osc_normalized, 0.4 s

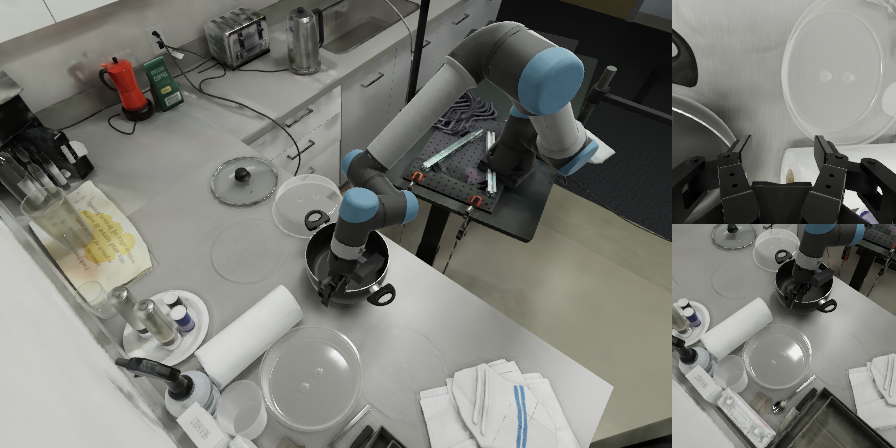R 770 -42 163, 31 5 -95, 95 9 31, 56. Camera 1086 293 1048, -43 -44 -79, -72 69 0

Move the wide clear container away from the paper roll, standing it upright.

[0.018, 0.085, -0.112, -0.006, 0.007, 0.011, -0.31]
